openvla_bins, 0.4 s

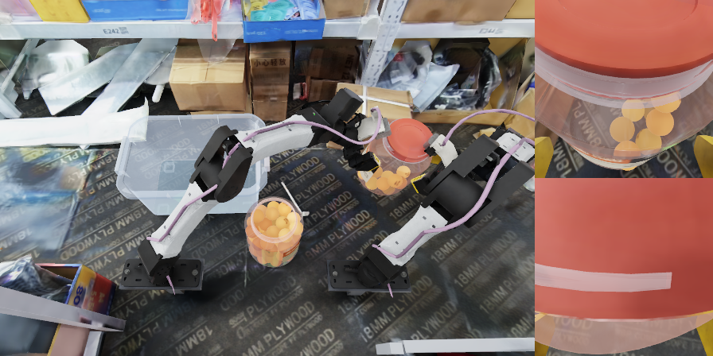R 433 -20 866, -44 1 90, 69 -63 35, 93. L 290 -85 870, 83 25 50, 3 88 -48, 92. Camera 1011, 0 -50 -86

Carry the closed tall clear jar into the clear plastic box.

105 102 113 129 127 122 254 100 104 114 127 121 125 251
